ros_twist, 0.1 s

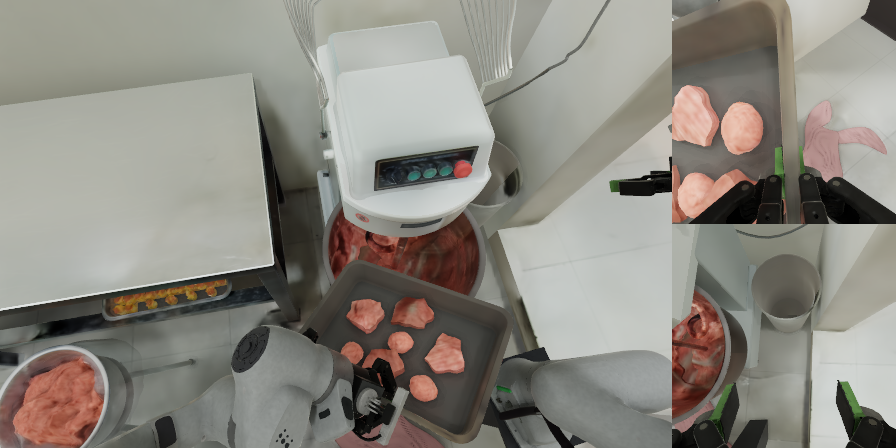R 351 -691 159, 51 1 -86, -2 -100 -2, 88. L 68 -96 68, -40 -59 -70, -76 64 -10, 10. Camera 126 2 866, 37 -10 -92, -26 -97 0

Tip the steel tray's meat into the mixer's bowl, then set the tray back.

right_twist: {linear: {x: 0.000, y: 0.000, z: 0.000}, angular: {x: 0.00, y: 0.00, z: 0.00}}
right_gripper: {position: 0.088}
left_twist: {linear: {x: 0.055, y: -0.106, z: -0.012}, angular: {x: -0.03, y: 0.30, z: -0.06}}
left_gripper: {position: 0.000}
